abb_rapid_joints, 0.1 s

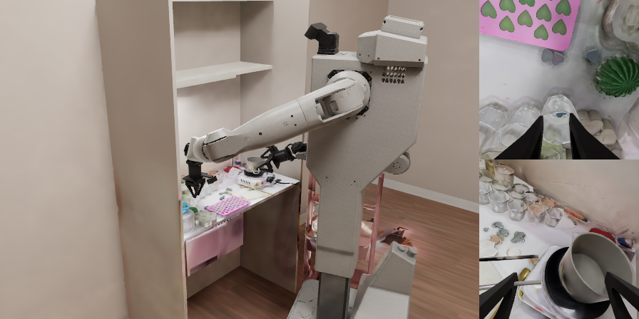R joints 32 -15 1 125 5 -28 -1, 439 -256 137, 91 0 -41, 13 -95 29, 89. L joints 66 25 -93 -69 -37 -46 62, 640 55 62, -1 0 -100, 13 99 0, 26. Camera -230 1677 897, 35 -87 -34, -93 -38 0
T_ROB_R: MoveAbsJ [31.6,-14.6,0.9,124.8,5.1,-27.7,-0.8], vmax, fine, tool0;
T_ROB_R: g_MoveTo 88.9;
T_ROB_L: MoveAbsJ [66.3,25.4,-92.6,-69.4,-37.2,-46.1,61.9], vmax, fine, tool0;
T_ROB_L: g_MoveTo 26.1;

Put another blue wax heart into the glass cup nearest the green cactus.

T_ROB_L: MoveAbsJ [66.0,25.4,-91.4,-71.4,-32.1,-37.6,67.0], vmax, fine, tool0;
T_ROB_L: g_MoveTo 27.1;
